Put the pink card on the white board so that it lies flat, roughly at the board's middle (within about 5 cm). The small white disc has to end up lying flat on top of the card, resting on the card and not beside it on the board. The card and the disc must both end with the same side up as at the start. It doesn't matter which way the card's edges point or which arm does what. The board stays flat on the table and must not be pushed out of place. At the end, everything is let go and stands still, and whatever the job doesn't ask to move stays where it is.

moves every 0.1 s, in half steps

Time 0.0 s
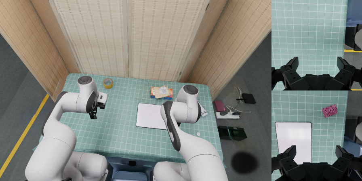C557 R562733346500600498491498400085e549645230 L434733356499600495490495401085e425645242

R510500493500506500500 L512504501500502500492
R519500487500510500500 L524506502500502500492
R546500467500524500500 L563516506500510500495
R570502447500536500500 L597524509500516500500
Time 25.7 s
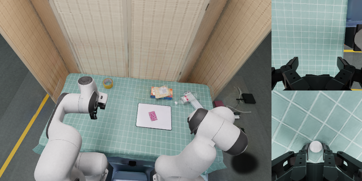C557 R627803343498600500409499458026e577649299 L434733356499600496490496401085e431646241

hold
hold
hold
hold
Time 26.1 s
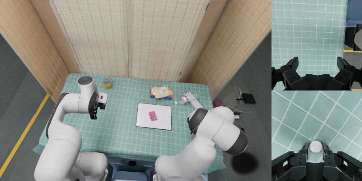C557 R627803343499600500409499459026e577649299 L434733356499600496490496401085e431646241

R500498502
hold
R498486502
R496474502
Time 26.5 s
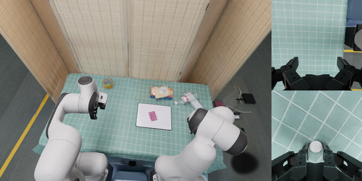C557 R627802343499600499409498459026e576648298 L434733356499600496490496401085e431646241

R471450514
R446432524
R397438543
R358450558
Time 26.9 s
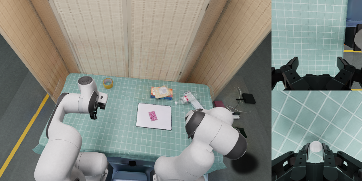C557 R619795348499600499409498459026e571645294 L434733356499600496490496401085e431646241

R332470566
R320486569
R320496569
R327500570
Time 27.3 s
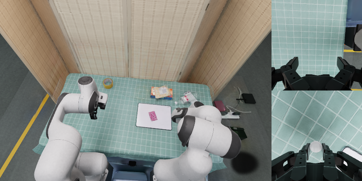C557 R592792358498600499409498458026e562642292 L434733356499600496490496401085e431646241

R333500572
R335500574
R335500580
R336500586502500498490
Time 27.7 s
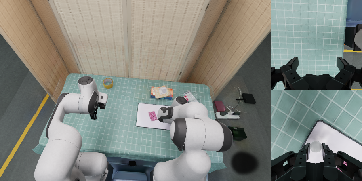C557 R566791367499600500409499458026e556642293 L434733356499600496490496401085e431646241

R344504585
R352512585
R379528575
R402542567
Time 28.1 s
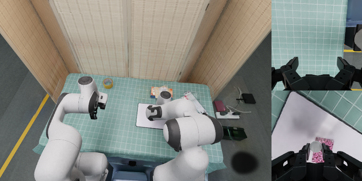C557 R543790376500600501409500458026e550644297 L434733356499600496490496401085e431646241

R441552550
R469556538
R488550529
R496544526
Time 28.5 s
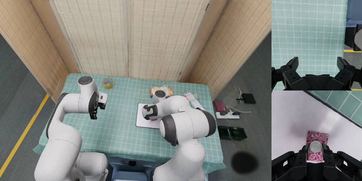C557 R538795379500600498409499458026e548647303 L434733356499600496490496401085e431646241

R496536524
R496532526
R496528526
R496528526
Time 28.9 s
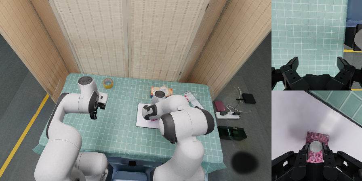C557 R538797379500600497409499458026e548648305 L434733356499600496490496401085e431646241

R496526526
R496524526
R496524524
R496522524
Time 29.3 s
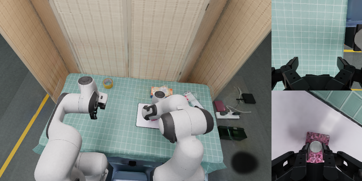C557 R538798379500600497409499458026e547649306 L434733356499600496490496401085e431646241

R496520524
R496518524
R496518526
R496516522
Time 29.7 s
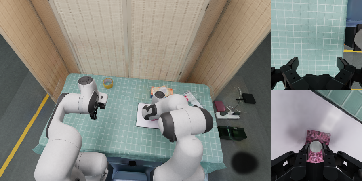C557 R538799380500600499409500458026e547649308 L434733356499600496490496401085e431646241

R497514514
R499508508
R500502502
R500500500
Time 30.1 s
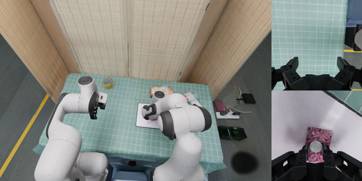C557 R537801382500600500409499459026e547651310 L434733356499600496490496401085e431646241

hold
hold
hold
R500500498500500500519
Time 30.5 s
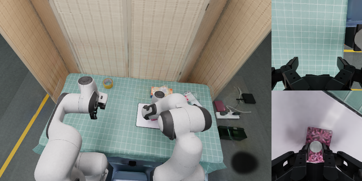C557 R537801382499600500409499459026e547651310 L434733356499600496490496401085e431646241

R500500498500500500519
R500500498500500500519
R500498498500500500511
hold
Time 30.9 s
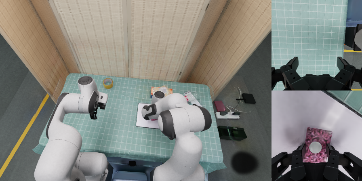C557 R537801382499600499409499459045e547651310 L434733356499600496490496401085e431646241

R500496500
R500496500
R500496500
R500496500
R500496500
R500496500
R500496500
R500494500
R500492500
R500482498
R500472498
R502444494500500500540
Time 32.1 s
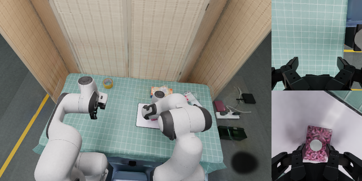C557 R537800383499600501409500459047e548650308 L434733356499600496490496401085e431646241

R501416488498500500540
R504388474496500498536
R505366464496500498528
R505372456496500498519
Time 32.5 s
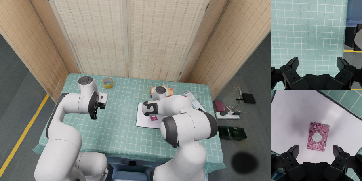C557 R537786384499600501409500459079e549645299 L434733356499600496490496401085e431646241

R506386449496500500510
R506420449
R505448454
R503476460
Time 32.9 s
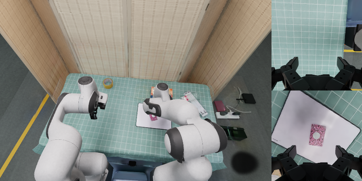C557 R538773381500600502409501459085e550640287 L434733356499600496490496401085e431646241

R502492468
R502500472
R500502476
R500502478
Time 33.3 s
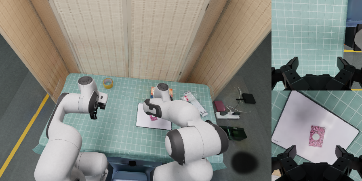C557 R538772380500600502409500459085e550640285 L434733356499600496490496401085e431646241

R500500478
R501500482
R499498488
R499496492
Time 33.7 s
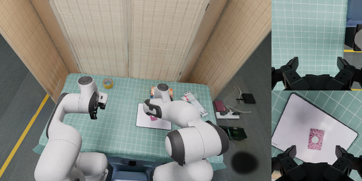C557 R538773378500600500409500459085e550640284 L434733356499600496490496401085e431646241

R498496496
hold
hold
hold
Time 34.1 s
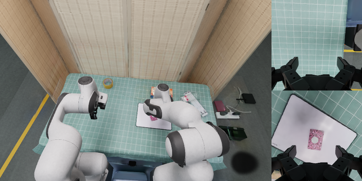C557 R538772377500600500409500459085e550639284 L434733356499600496490496401085e431646241

hold
hold
hold
hold
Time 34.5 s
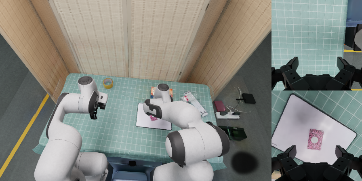C557 R538772377499600500409499459085e550639284 L434733356499600496490496401085e431646241

hold
hold
hold
hold
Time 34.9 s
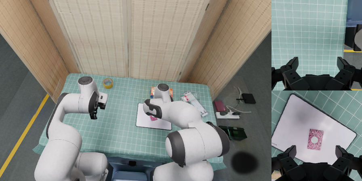C557 R538772377499600500409499458085e550639284 L434733356499600496490496401085e431646241

hold
hold
hold
hold
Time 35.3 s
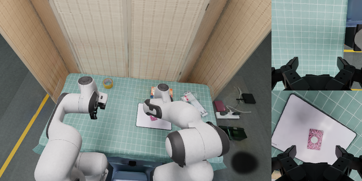C557 R538772377499600500409499458085e550639284 L434733356499600496490496401085e431646241

hold
hold
hold
hold
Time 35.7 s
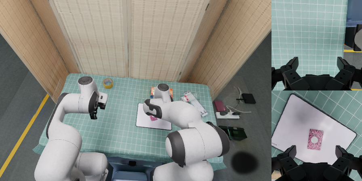C557 R538772377499600500409499459085e550639284 L434733356499600496490496401085e431646241

done
